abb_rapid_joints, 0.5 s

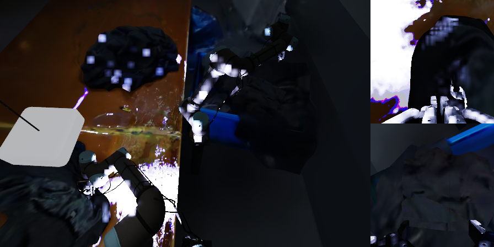R joints -53 -54 48 -87 -98 -21, -544 -906 288, -12 9 -99, 83 -53 -15, 87. L joints 46 -55 80 -107 -66 -19, 644 93 93, 19 39 -90, 41 80 43, 9. Camera 72 310 1261, 3 -53 -85, -100 -5 0
T_ROB_R: MoveAbsJ [-53.3,-54.1,48.2,-86.7,-98.0,-20.6], vmax, fine, tool0;
T_ROB_R: g_MoveTo 87.4;
T_ROB_L: MoveAbsJ [46.0,-55.2,79.9,-106.6,-66.0,-18.7], vmax, fine, tool0;
T_ROB_L: g_MoveTo 9.3;

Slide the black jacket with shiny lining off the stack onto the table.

T_ROB_R: g_MoveTo 87.6;
T_ROB_L: MoveAbsJ [40.3,-68.6,93.4,-110.7,-81.8,-25.1], vmax, fine, tool0;
T_ROB_L: g_MoveTo 0.0;
